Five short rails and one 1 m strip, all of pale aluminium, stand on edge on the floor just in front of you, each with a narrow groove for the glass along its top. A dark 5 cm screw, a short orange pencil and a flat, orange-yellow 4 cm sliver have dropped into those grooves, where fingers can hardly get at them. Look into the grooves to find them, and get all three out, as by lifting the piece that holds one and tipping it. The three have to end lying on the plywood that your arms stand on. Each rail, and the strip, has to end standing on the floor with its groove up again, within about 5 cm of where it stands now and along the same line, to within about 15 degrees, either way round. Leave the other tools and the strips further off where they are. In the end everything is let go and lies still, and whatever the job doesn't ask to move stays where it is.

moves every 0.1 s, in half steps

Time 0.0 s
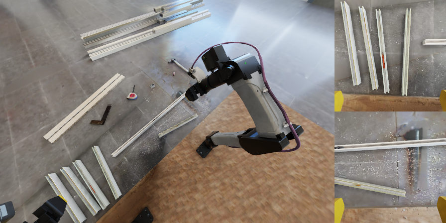C564 R535604332470589534575499566093 L401602214469588536573498568093

R493512501499508499464
R487524504496516496464
R469554509490538493482
R455576517486558492500
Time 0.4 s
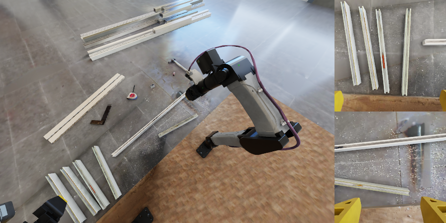C564 R531609331475591532579500561058 L401602214469588536573498568093

R446596526483576492500
R445604533483588492500
R446602534484596493500
R445602533486598494500
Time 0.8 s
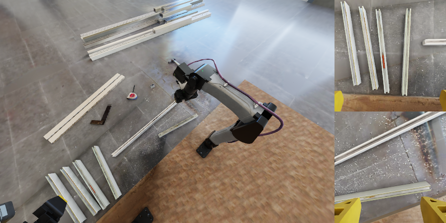C564 R521626334492596526595500530058 L401602214469588536573498568093

R446602529486598497500
R446602526484598499500
R444600523483598503500
R439598521483596506500
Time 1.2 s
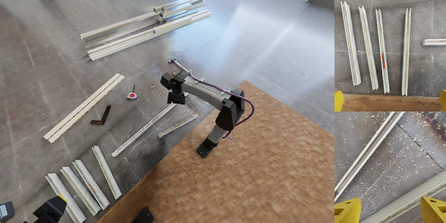C564 R512645338506599515599496486058 L401602214469588536573498568093

R431590521486594511500
R425588516485592516500
R431578510486584517500
R436570507487574516500
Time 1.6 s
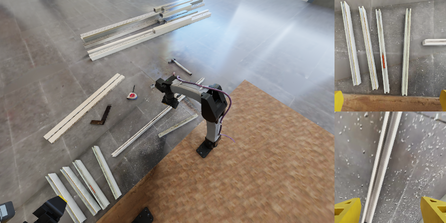C564 R503660342505600506585498447058 L401602214469588536573498568093

R449548503490558513500
R458532503492544511500
R472514497493528507500
R482506496496516504500
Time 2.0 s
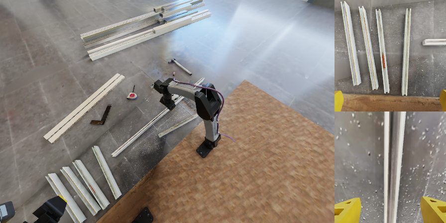C564 R499665343501600503573501431058 L401602214469588536573498568093

R489502494496508501500
R493502493494506500500
R494502492494504500500
R494502492496504499500
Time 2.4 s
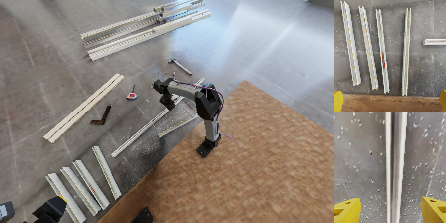C564 R498665344500600503571502430058 L401602214469588536573498568093

R494502492496504499500
R496502490494502497500
R496502490494502497500
R496502490494502497500
R496502490494502497500
R496502490494502497500
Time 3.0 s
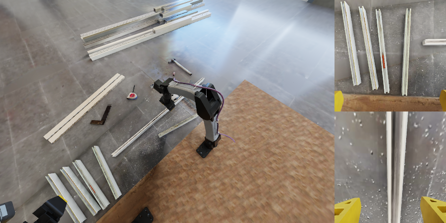C564 R498665344499600503571503429058 L401602214469588536573498568093

R496502490494502497500
R500504489494502497500
R504504487493500496500
R508504489494500494500
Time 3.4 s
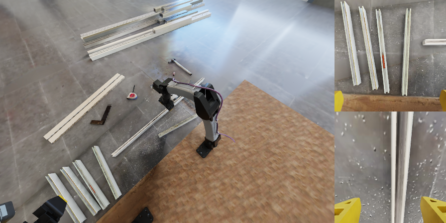C564 R496665344499600503570503429058 L401602214469588536573498568093

R510502490496500496500
R510502490496500496500
R510502490496500496500
R510502490496500496500
R510502490496500496500
R510502490496500496500
R508502491
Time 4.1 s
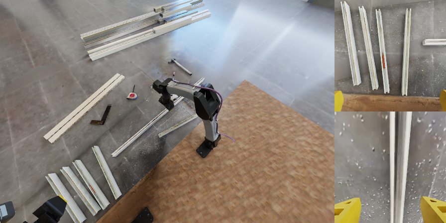C564 R497665343499600502570502429058 L401602214469588536573498568093

R507502493
R506500494
R504500496
R503500497
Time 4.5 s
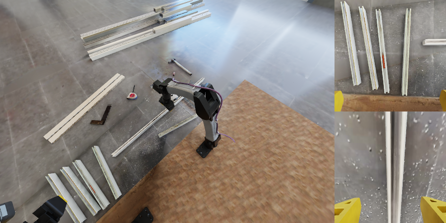C564 R497665343500600501570501429058 L401602214469588536573498568093

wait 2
R504512496
R506522494
R507534493
R506546494
R500548500
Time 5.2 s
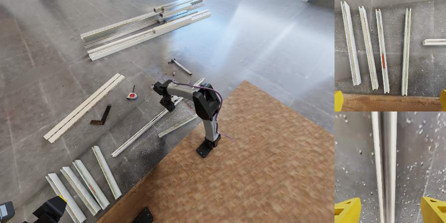C564 R499669341502600499570498429058 L401602214469588536573498568093

R496550504
R494550506
R494548506
R494536506
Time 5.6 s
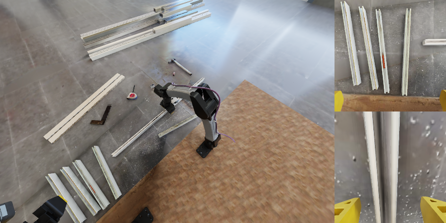C564 R499675341502600499570498429058 L401602214469588536573498568093

R494524506
R496516504
R497514503
R499514501
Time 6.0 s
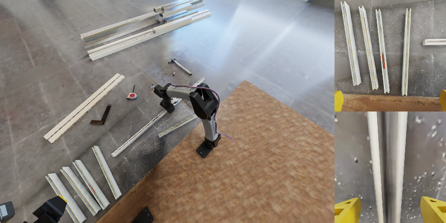C564 R498675342501600500570499429058 L401602214469588536573498568093

R499514501
R499514501
R499512501
R500510500
